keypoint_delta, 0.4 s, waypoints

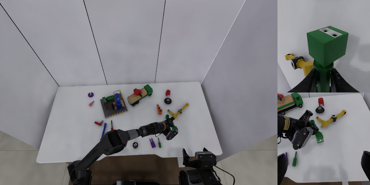R 276 824 199, -7 52 85, 100 6 5, 100. L 213 1011 423, 59 70 42, -59 72 -37, 18. Camera 1071, 0 83 56, 100 1 0

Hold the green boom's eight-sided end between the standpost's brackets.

R500500500 L521455474555452496527473482
